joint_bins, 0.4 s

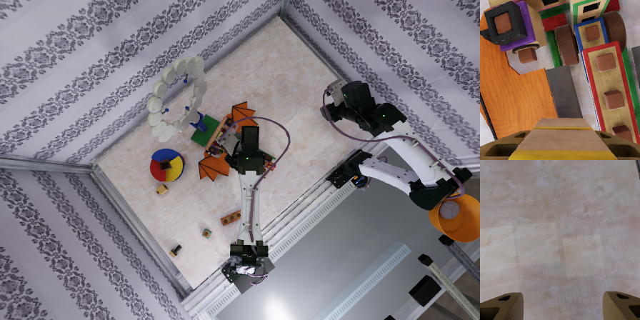R joints -6 61 53 -50 9 0, 268 -354 166, 50 -21 -84, -16 -98 14, 48. L joints -40 116 108 -69 -19 -44, 361 51 144, 35 11 -93, 9 -99 -9, 31. Camera 259 98 950, 9 -6 -99, -65 -76 -1

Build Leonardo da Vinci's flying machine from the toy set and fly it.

127 129 128 128 128 127 127 122 143 144 131 118 101 0
